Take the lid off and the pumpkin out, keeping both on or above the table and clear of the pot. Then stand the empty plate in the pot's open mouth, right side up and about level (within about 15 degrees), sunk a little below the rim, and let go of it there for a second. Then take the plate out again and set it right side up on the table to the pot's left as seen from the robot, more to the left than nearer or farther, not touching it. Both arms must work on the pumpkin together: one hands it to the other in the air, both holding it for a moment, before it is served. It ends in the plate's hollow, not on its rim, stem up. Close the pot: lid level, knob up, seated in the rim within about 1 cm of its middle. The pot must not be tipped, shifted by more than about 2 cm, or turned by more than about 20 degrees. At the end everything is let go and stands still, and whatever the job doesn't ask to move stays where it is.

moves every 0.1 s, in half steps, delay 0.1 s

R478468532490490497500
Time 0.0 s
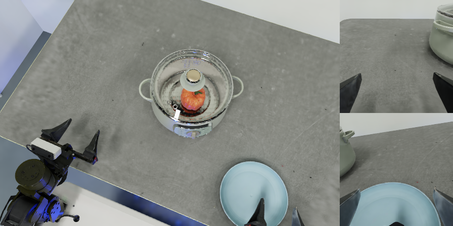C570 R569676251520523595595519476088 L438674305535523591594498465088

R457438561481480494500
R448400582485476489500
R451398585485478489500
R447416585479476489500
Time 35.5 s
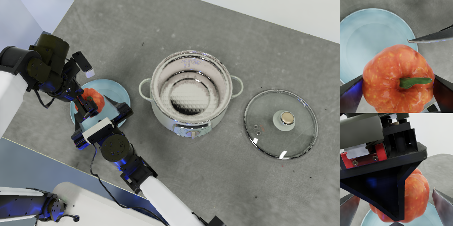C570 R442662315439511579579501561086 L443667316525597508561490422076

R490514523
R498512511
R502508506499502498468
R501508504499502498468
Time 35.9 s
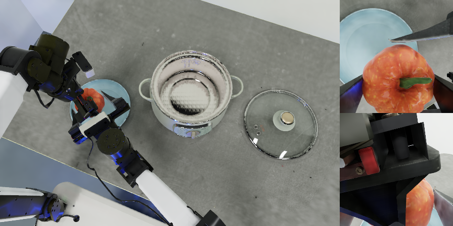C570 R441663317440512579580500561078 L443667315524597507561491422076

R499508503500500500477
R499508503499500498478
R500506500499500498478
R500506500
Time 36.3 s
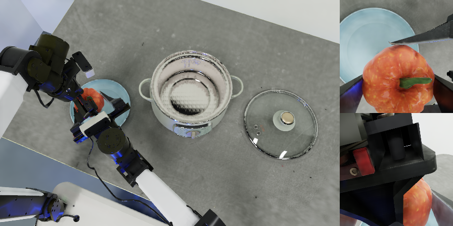C570 R441663318440511579580500561077 L442667316524597508561491422076

R500506500
R500506500
R500506500
R500506500
R500506500
R500506500
R500506500
R500504500
R502504499
R502504499
R500504500
R500504500
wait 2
L499500503501502497514
L498500505501502497512
L498500505499502498510
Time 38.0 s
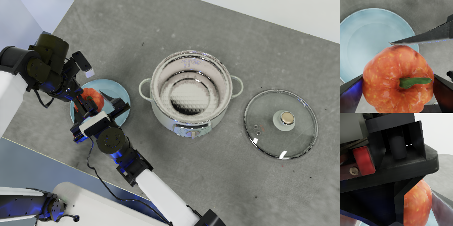C570 R441666318440515579579499561077 L444667316527596507561489422086

R500482500502500506490 L489504506
R501474502505500507490 L475482507501500508500
R501476502505500507490 L465458509504500509500
R500480500504500505490 L456450508504500509500
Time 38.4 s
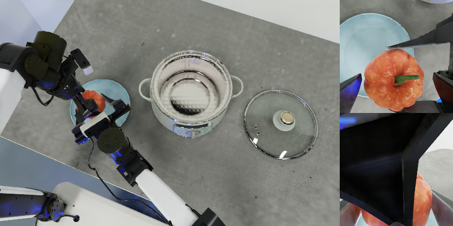C570 R441666318440514579579499561077 L443662317529595508561488422087

R500488500 L455456504501500508500
R501514502 L425470505504482509500
R499538503 L400478506510464509500
R498558518491502493490 L379484508514452510500
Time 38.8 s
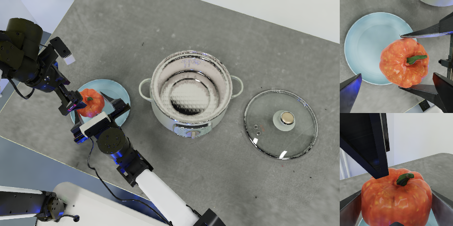C570 R441665318440511579579500561077 L433654318528595513569489428087

R497570531480506486490 L376490511516450509500
R497564542471508481490 L372494512516448509500
R498566546468510478490 L374494512516450509500
R501576532477508483490 L374492512514450510500
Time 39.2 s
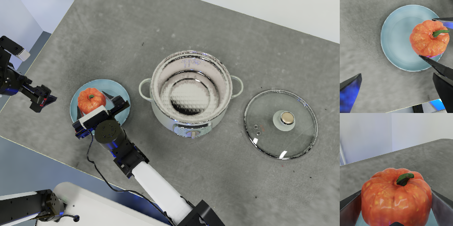C570 R439675325444527578581501558077 L411651319521593531589495454087

R505584518486504490490 L373492510514448508500
R502574506494502496490 L417498506507466508500
R501554504 L458502503503486507500
R501534504 L483504500499496509500
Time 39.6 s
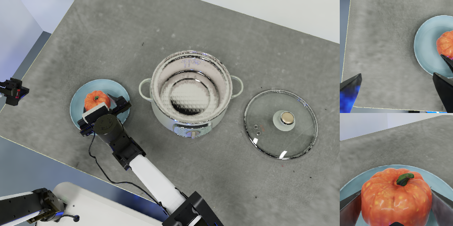C570 R440688326447534577582500557077 L397649321514590540596497474087

R501536502 L482504498499498509500
R503526501 L480506499499498509500
R503516501 L480506499497498510500
R501508502500500500514 L484504497497496510500
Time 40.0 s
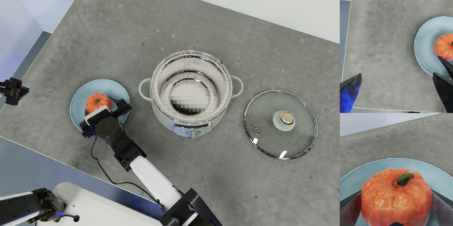C570 R440692326446534577582500557077 L396650321512591541597498474087

R503508501499500498511 L489502498498498505500
R503508503499502498509 L496500500
R503508503
R503508501
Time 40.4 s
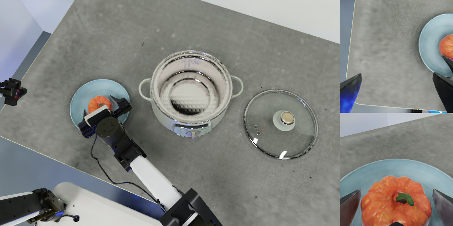C570 R440692326447534578582500557086 L395650321510591540597500475087

R503506501
hold
hold
hold
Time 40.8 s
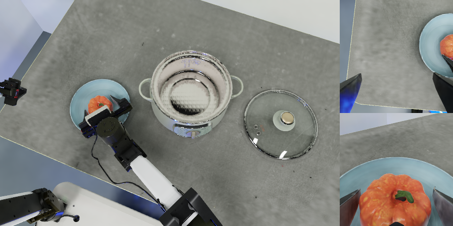C570 R440692326447534578583500556086 L395650321510591540597500475087

hold
hold
R506476487
R512450474
R517430466
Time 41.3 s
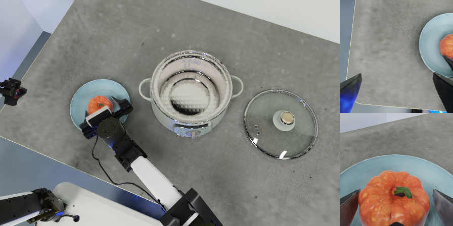C570 R442690325448536577583499556086 L395650321510591540597500475087

R516422462
R533422451492498497500
R551418442481500490500
R567412440478500487500
